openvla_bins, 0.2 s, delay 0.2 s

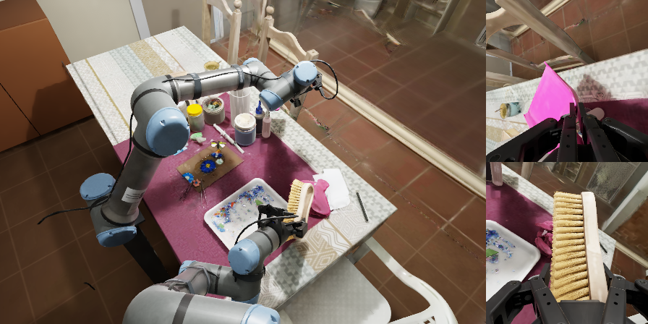R 168 189 1000, 56 -17 81, 83 8 -55, 68. L 190 -275 1258, -2 2 100, 39 92 -1, 6. Camera 1082, 0 -62 -79

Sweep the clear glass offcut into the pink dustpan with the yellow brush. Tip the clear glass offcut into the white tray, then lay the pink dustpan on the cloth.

124 126 128 127 127 118 82 127 135 122 127 133 136 0
